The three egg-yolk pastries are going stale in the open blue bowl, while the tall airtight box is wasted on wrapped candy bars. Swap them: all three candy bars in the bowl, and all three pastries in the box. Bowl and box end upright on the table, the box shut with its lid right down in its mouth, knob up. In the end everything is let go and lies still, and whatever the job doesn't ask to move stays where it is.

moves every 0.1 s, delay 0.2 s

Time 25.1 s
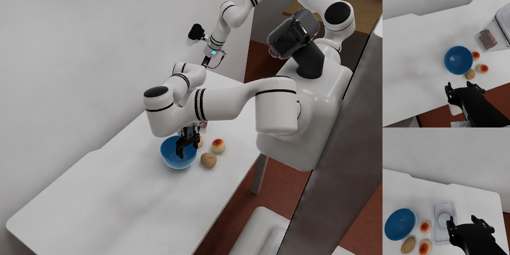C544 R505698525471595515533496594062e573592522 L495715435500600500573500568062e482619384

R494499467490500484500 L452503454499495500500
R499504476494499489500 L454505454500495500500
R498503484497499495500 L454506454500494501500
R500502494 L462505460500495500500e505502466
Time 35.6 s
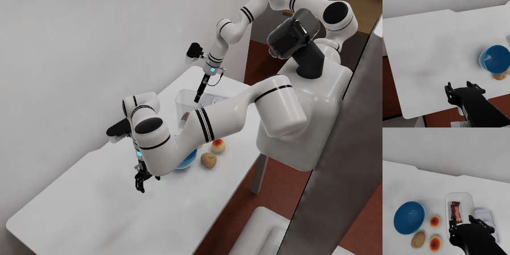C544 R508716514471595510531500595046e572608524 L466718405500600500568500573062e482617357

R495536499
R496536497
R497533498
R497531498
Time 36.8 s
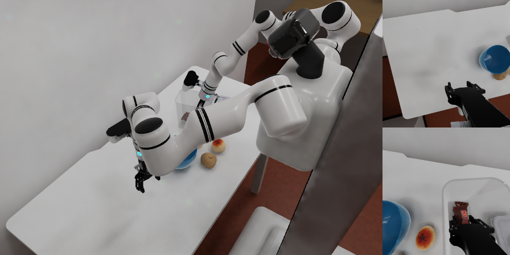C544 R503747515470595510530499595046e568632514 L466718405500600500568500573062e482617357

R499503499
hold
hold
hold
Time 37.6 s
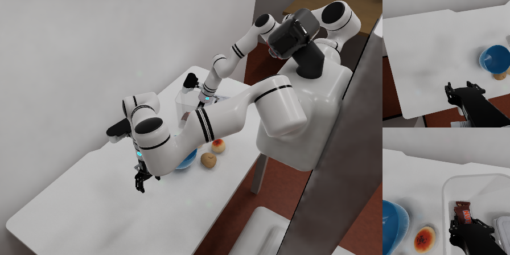C544 R503748515470595509530500595036e568633513 L466718405500600500568500573062e482617357

R501489501500499500465
R500483502
R499475503
R500471503
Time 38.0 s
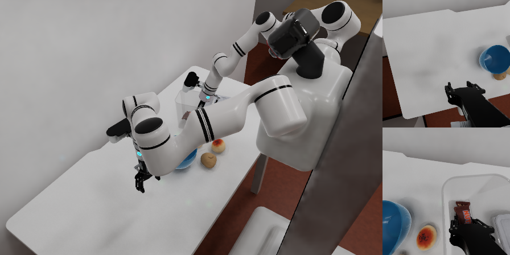C544 R504745514470595508531501595036e568630515 L466718405500600500568500573062e482617357

R499466503
R498463503
R498457503
R499452503
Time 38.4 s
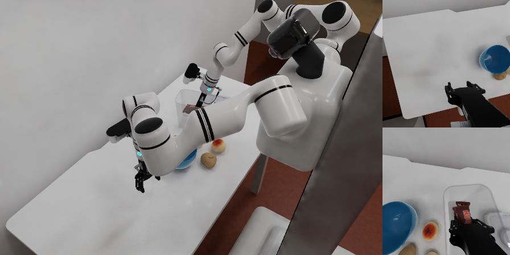C544 R505733514471595509531501595036e570621520 L466718405500600500568500573062e482617357

R499449502
R498448502501499501490
R497461497501497500490
R495474493501497500490
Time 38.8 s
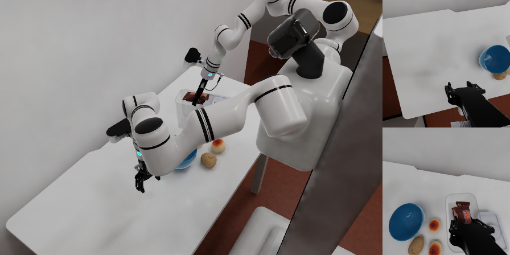C544 R505714514471595508530501595036e571609523 L466718405500600500568500573062e482617357

R493485481500496500490e495496497
R491489473500495500490e491500494
R487499456500492500490
R483506443500489500490
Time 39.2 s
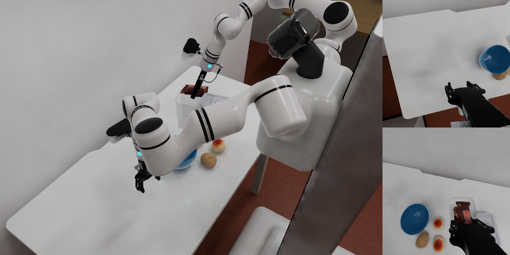C544 R503707508470595508527500596036e569605522 L466718405500600500568500573062e482617357

R481514436500486500490
R483519440500486499490
R484525441500486499490
R484528441500486500490
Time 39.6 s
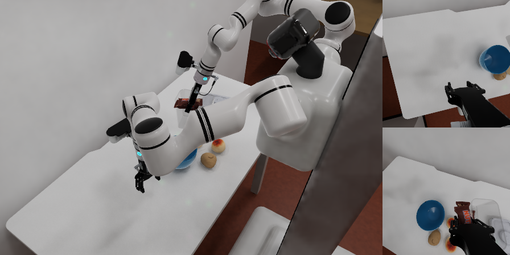C544 R496712486469595503511500599036e560609512 L466718405500600500568500573062e482617357

R486533443500487500490
R486536446499489499490
R492530462499492499490
R498522476499496499490
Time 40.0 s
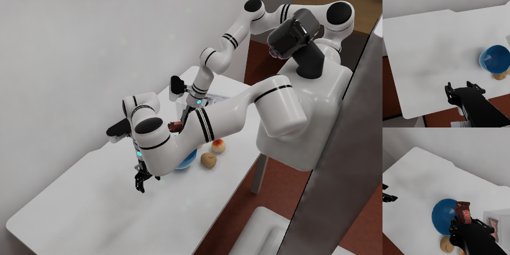C544 R489724466469595499495500600036e552618499 L466718405500600500568500573062e482617357

R500512490
R501507496
R500503499
hold
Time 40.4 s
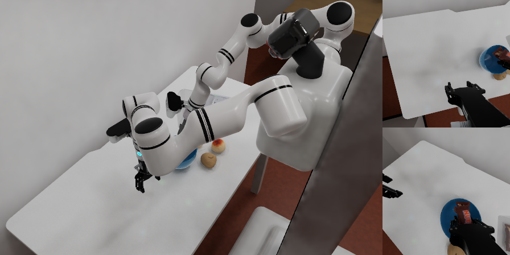C544 R488730459469595497491501600036e550624492 L466718405500600500568500573062e482617357

hold
hold
R501506499500501500490
R501512499500503500490
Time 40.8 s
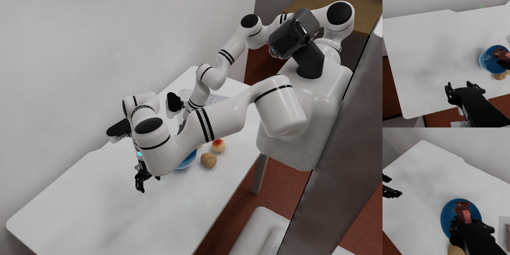C544 R488730460470595497491501600036e550625491 L466718405500600500568500573062e482617357

R502521499500504500490
R502526499500505500490
R503527498
R503526497
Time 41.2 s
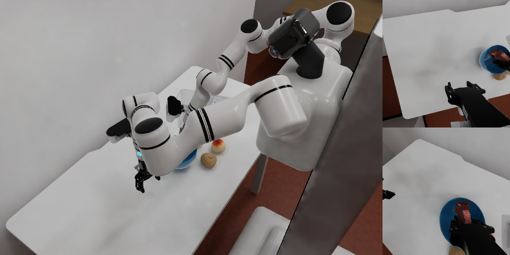C544 R488737460469595499497500600036e551630488 L466718405500600500568500573062e482617357

R502521498
R502517498
R501511498
R501507497
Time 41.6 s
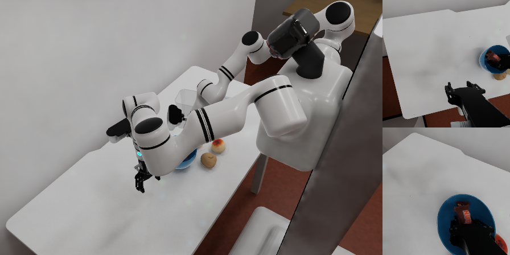C544 R488746460469595499498500600036e552636483 L466718405500600500568500573062e482617357

R500503498
hold
hold
hold
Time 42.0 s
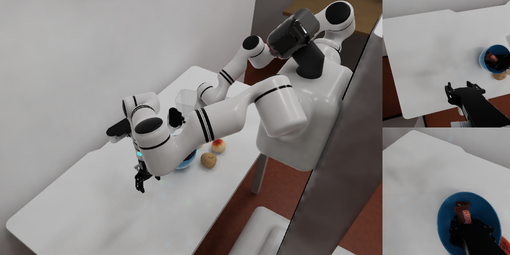C544 R489748460469595499498500600036e553638481 L466718405500600500568500573062e482617357

R500500499500500500515
R500500500500500500515
R501497500500500500513
R501495500
R502490502
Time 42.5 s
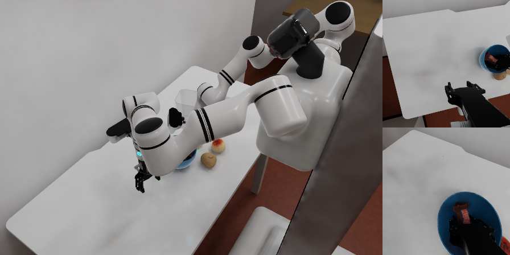C544 R489747459469595499498501600049e553637482 L466718405500600500568500573062e482617357

R502484502
R502476503
R502470504
R502459511501501500500
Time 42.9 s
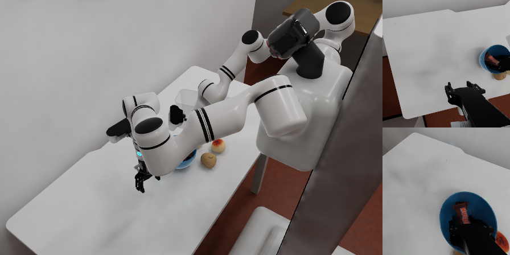C544 R490742458470595498499502600049e552632487 L466718405500600500568500573062e482617357

R503450518501504499500
R505449531501506499500
R510452539501507498500
R514460549501509497500
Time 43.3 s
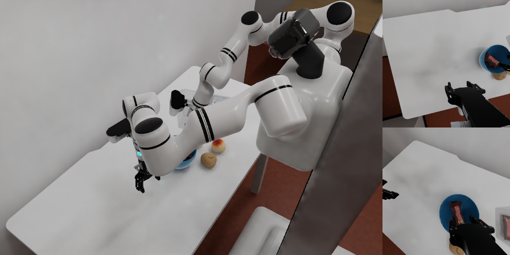C544 R493725463471596499503502600049e551620497 L466718405500600500568500573062e482617357

R515464552501510497500
R518473556501511497500
R519479557500511497500
R521488559500510497500
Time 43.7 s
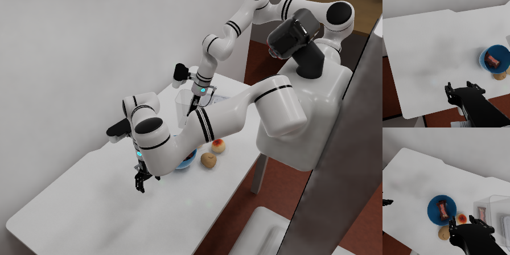C544 R499710482476597503516501599049e558609510 L466718405500600500568500573062e482617357

R520494560500509497500
R518501551500507497500
R514505543500507498500
R510506527500504499500e514509511
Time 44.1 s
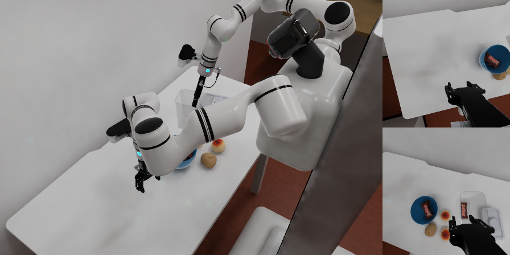C544 R506708505480598505526500596049e567605520 L466718405500600500568500573062e482617357

R506505518e510508507
R504503509
R502501504
hold
